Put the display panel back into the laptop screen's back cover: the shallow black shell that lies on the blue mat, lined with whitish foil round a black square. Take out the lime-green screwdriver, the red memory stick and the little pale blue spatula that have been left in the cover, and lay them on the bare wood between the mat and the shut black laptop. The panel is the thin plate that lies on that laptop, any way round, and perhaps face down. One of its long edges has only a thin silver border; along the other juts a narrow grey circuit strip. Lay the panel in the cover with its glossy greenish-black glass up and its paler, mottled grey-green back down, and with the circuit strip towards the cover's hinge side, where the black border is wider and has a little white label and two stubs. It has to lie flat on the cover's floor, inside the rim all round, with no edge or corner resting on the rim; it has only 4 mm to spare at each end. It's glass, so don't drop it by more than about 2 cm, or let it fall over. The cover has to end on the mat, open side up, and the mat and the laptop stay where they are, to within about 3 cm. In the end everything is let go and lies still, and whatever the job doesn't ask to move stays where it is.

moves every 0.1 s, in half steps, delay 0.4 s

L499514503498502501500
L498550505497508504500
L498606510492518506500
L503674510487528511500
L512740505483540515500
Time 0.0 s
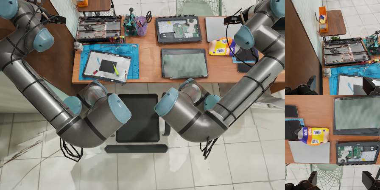C573 R618674397502587550400503499088 L395671396503585553600501492087

L514704502487534513500
L527742487485540514500
L544772467483546515500
L539722467486538512500
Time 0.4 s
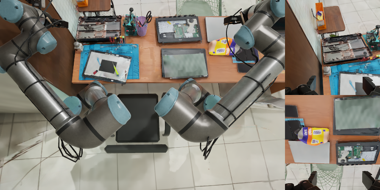C573 R618674397502587550400503499088 L395686397504587550599504484087

L556752446483544515500
L571764422483546515500
L560710432486538512500
L571716413486540512500
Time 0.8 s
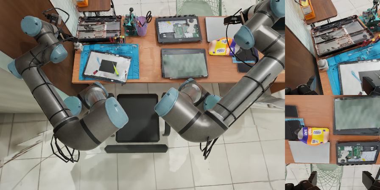C573 R618674397502587550400503499088 L398715396507590543594508467087

L572702402486540512500
L571686400487538511500
L559650413488532508500
L542602437492522506500
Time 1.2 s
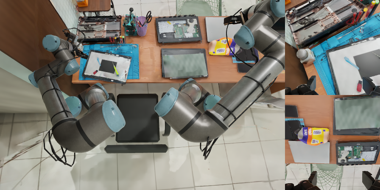C573 R618674397502587550400503499088 L405743388509593535586511451087

L525560461495514503500
L513532478496506502500
L506516490
L504508496
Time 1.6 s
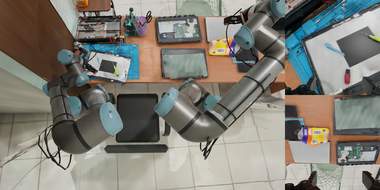C573 R618674397502587550400503499088 L413764377510595529578511438087

L502504499
hold
hold
hold
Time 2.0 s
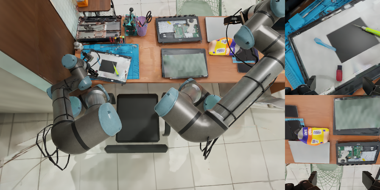C573 R618674397502587550400503499088 L415768375510596528576511436087

hold
hold
L500506500490500503460
L499516503481500507460
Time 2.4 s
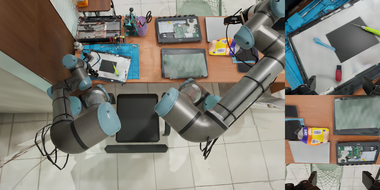C573 R618674397502587550400503499088 L415768374510596527576511436087

L500524504470498511460
L500532504462498514490
L501536506459498516460
L501540506459498516471
L501540506468498512482
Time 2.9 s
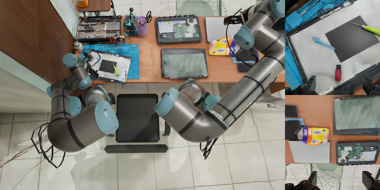C573 R618674397502587550400503499088 L415770374508597523576509436073

L500540504478500509482
L501530502487500504494
L499526503493500504500
L501524502
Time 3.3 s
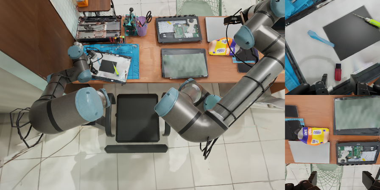C573 R618674397502587550400503499088 L415774375502600506576502435036

L500516500
L500512500
L500508500500500500470
L500504500500500500470
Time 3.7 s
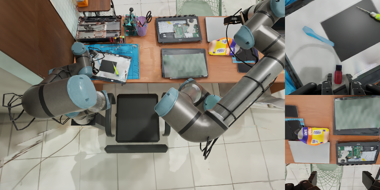C573 R618674397502587550400503499088 L415778375500600500576500435029

L500502500500500500470
hold
L499500498500500500484
L499500498500500500486
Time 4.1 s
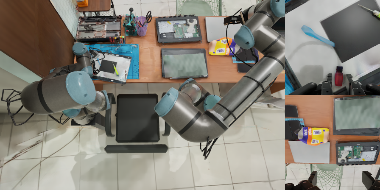C573 R618674397502587550400503499088 L415779375500600500576500436029

L499500498500500500486
L500500500500500500486
hold
hold
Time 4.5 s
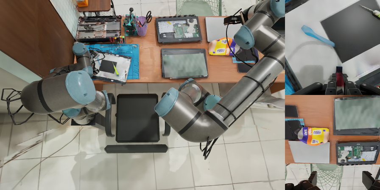C573 R618674397502587550400503499088 L415779375500600500577500436013

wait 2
L500488500
L500476500
L500464500
L501456502
L501464502
L501462502
L501460502
L499468503
L498476501
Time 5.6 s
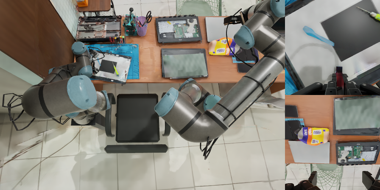C573 R618674397502587550400503499088 L415775375500600500576500436013

L498484501
L498490501
L499494503
L499496503
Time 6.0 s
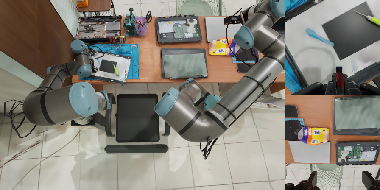C573 R618674397502587550400503499088 L415771375500600500576500435013

hold
hold
L502500504
L510496511500498500490
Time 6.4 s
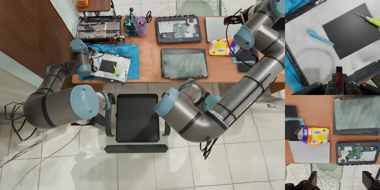C573 R618674397502587550400503499088 L415770375500600500576500436013

L521492525500494500490
L538488541500490500490
L558484558499486498490
L579480573499482498490
L602480583499480498490
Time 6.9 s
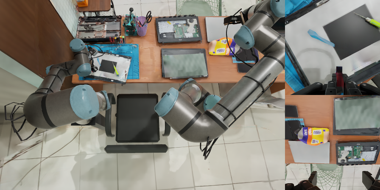C573 R618674397502587550400503499088 L415770376500600500577500436013

L628482591500476500490
L652486594500474500490
L676490594500472500490
L699498586500472500490
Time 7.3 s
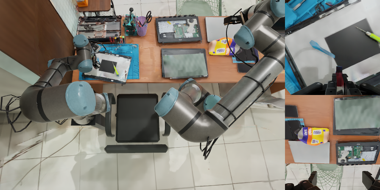C573 R618674397502587550400503499088 L422767384500600500581500441013

L719504577498470501490
L733514561498470501490
L745520544498470501490
L747528525500472500490
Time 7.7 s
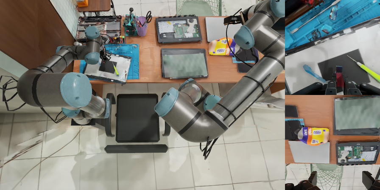C573 R618674397502587550400503499088 L441765395500600500587500450013

L742534507500474500490
L730536491500476500490
L710538478500478500490
L684536471500480500490
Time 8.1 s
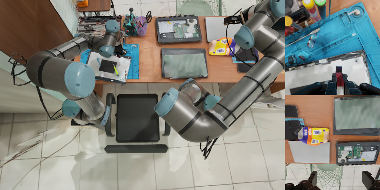C573 R618674397502587550400503499088 L468766403500600500592500461013

L649532468500484500490
L609526473498488501490
L571518481498492501490
L540512487
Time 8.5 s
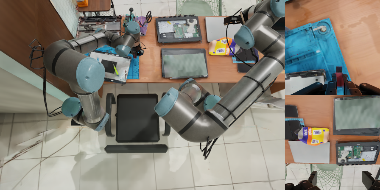C573 R618674397502587550400503499088 L495770402500600500595500470013

L521508492
L511506495
L505506497
L503504496
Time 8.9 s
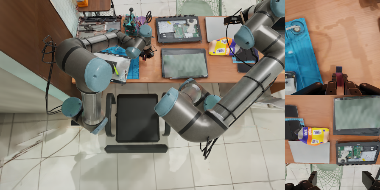C573 R618674397502587550400503499088 L508773400500600500597500475013

L501504497
hold
hold
hold
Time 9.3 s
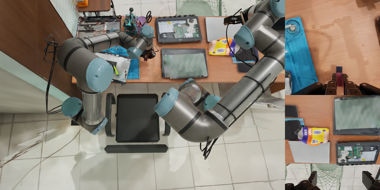C573 R618674397502587550400503499088 L509773399500600500597500475013

L500512500
L500522500
L500532500
L500538500
L500532500
L498530501
L498528501
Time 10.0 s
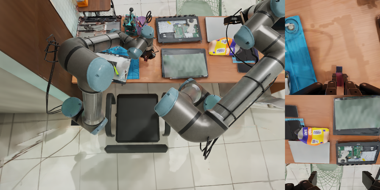C573 R618674397502587550400503499088 L509775399500600499597500476013

L498522501
L498514501
L500508500502500499516
L500504500502500499516
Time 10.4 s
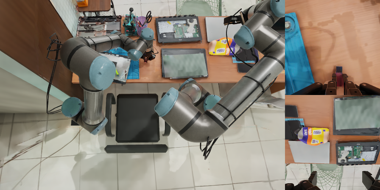C573 R618674397502587550400503499088 L509779399500600499597500475013

L501502502500500500516
L499500503500500500516
L498500501500500500510
hold
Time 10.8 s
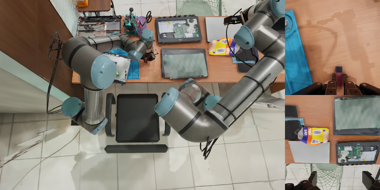C573 R618674397502587550400503499088 L509781399500600500597500475013

hold
hold
hold
hold
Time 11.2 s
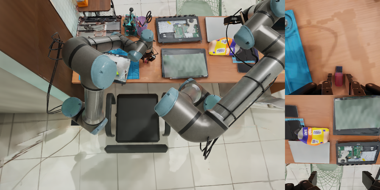C573 R618674397502587550400503499088 L509781399500600500597500475029

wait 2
L502486499
L502476499
L502476499
L503468501
L503464501
L503458501
L503454501
L502464499
L500474500
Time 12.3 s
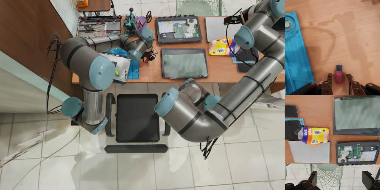C573 R618674397502587550400503499088 L509778399500600500597500475029

L500486500
L500492500
hold
hold
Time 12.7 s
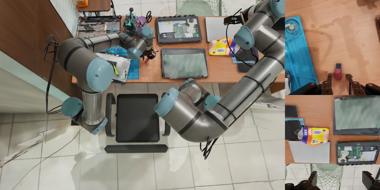C573 R618674397502587550400503499088 L509773399500600500597500475029

hold
hold
L486500507500498500500
L443496524500490500500
